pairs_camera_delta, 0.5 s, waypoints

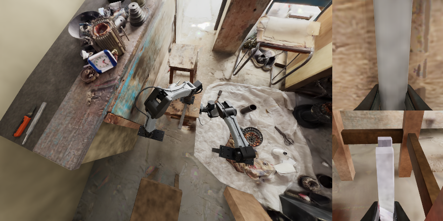R 291 -22 1087, -89 -11 45, 24 -94 24, 14. L 165 -63 830, 11 28 95, 95 25 -19, 21. Camera 804, -12 -30 -95

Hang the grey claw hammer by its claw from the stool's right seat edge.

R: position x=+4 y=+13 z=+12 rotation rx=-2.4 ry=+1.3 rz=+0.6 grip=+28 | L: position x=-2 y=+5 z=+4 rotation rx=-1.0 ry=+0.2 rz=+0.1 grip=-21
